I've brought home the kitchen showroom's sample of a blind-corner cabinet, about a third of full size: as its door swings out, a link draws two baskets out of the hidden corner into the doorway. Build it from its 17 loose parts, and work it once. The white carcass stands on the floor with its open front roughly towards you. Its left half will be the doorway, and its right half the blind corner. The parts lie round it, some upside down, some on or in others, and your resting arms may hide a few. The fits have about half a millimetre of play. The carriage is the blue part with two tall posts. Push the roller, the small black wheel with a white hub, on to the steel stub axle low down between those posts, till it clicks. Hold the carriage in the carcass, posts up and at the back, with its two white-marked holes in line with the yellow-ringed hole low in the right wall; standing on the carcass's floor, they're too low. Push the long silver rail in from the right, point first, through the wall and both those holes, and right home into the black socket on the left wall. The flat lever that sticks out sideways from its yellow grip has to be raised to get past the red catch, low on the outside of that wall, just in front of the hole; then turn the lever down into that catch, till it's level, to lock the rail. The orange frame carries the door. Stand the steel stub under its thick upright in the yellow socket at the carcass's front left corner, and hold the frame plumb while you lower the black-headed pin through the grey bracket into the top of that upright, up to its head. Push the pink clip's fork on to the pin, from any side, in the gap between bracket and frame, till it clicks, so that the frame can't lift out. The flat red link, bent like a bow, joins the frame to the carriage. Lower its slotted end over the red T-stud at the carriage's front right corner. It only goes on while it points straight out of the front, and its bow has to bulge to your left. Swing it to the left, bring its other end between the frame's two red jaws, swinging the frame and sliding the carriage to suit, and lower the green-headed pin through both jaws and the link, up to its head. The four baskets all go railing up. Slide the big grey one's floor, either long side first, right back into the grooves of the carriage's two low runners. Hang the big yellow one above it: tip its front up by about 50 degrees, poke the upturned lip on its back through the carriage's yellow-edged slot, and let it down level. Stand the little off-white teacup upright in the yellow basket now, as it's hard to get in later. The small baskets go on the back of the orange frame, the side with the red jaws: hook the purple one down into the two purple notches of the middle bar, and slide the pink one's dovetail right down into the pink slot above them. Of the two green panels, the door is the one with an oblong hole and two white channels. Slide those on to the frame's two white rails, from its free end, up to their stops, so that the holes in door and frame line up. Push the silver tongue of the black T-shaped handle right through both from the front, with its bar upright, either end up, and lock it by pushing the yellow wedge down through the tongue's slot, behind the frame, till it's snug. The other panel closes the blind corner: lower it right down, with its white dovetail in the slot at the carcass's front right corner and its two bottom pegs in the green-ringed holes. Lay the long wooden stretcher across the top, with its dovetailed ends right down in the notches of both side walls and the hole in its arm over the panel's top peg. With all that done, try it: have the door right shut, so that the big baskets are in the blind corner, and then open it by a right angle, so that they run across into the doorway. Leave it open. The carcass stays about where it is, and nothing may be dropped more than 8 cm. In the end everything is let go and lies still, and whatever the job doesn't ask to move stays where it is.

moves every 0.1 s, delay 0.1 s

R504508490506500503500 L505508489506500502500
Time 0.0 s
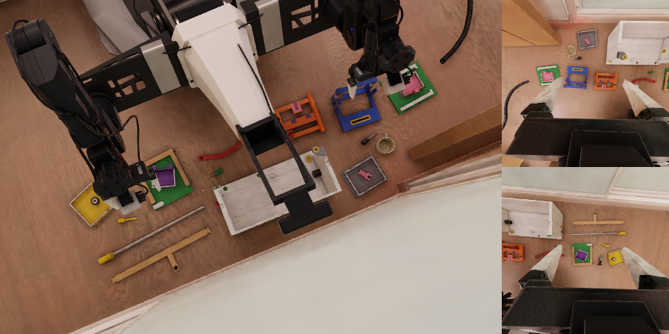C581 R429776271520587455409499458101 L578778341514589457406498465101

R508516480512501506500 L510516478513500504500
R508518482513501507500 L509518481515500505500
R506524485514501507500 L508527485516500505500
R503529484513501509500 L507534485516500505500
R505534484515500508500 L506539487517500506500
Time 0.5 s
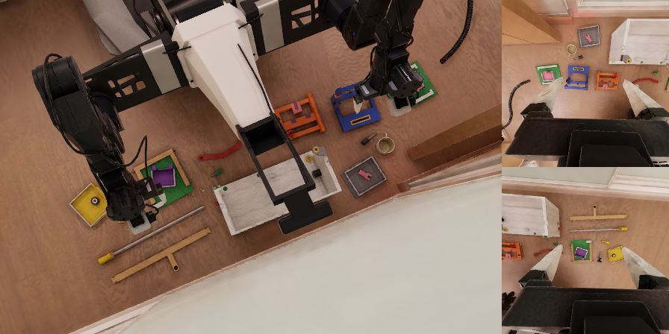C581 R432782263511594467409496459101 L582784332511594469406499465101

R508538491516499505500 L503542494517500506500
R502541493514501506500 L502544501516500505500
R499543496514502507500 L500545505516500505500
R498531498510501505500 L499533506512500504500
R495521501508504503495 L497532510512500503500
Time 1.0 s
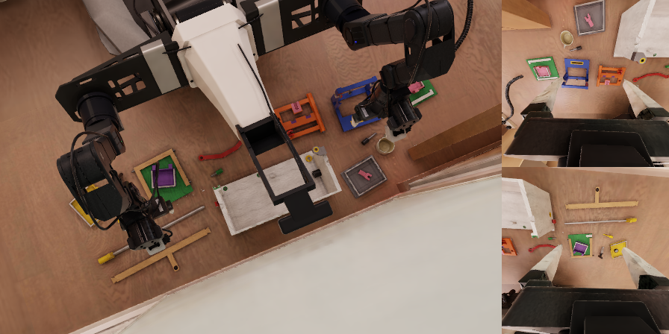C581 R434798258502599487409497460101 L583801328503599489406499465101

R491515501506507501495 L496535513512500503500
R488516500506509501500 L495541516513501505500
R490512500504507502500 L495530514510500504500
R490511500504507502500 L495529516511500504481
R490512500504509500500 L495532517511501504481
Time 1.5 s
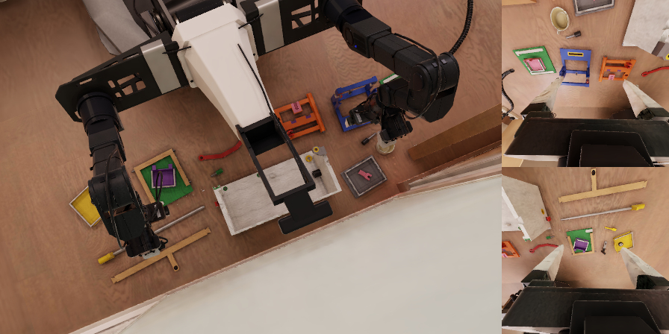C581 R430805259500600496405499470096 L582814332498600503406500465097

R486515500505511500500 L494538520512501504488
R489511501504507501500 L495528518510500503500
R488511501504507501493 L495528519511500503482
R489512501505508500493 L495532519511501504482
R485514501505510501495 L493538522513501505489
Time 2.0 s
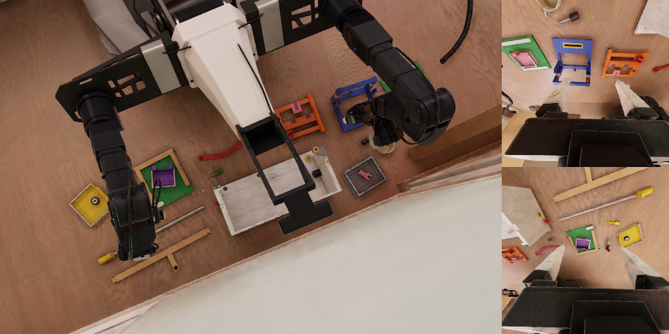C581 R425810259501600502401502484092 L580828338494598517406500466070

R490510501504507501500 L495527519510500503500
R489511501504507500500 L495527519510500503482
R488512501505509499500 L495531519511500504482
R483515502506511500500 L494537521512501504489
R488511501504507500500 L495526519510501503500
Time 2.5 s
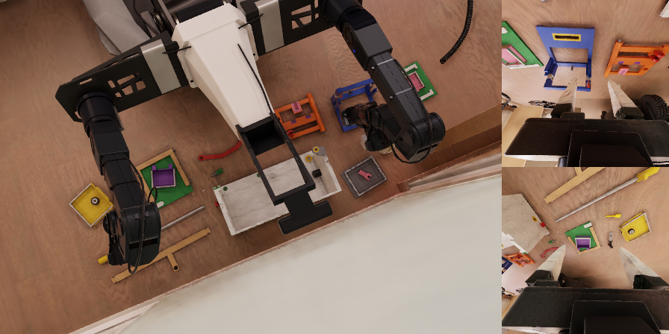C581 R420815259503600509400503498089 L577842344489595531406499467047

R488511502504507500493 L495526520510501503482
R488512502504508499493 L495530520511500504482
R484514502505510500500 L494537521512500504489
R488510502504507500500 L495526519510501503500
R485513503505510499495 L497513513505500502500
